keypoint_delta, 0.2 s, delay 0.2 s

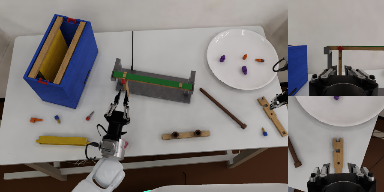R 522 1012 404, -1 100 1, 93 0 38, 48. L -75 918 421, 18 0 98, 98 -1 -18, 22. Camera 1081, 0 91 40, 100 0 0

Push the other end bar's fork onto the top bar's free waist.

R499508503508500498499499496 L500500500496500501504500499
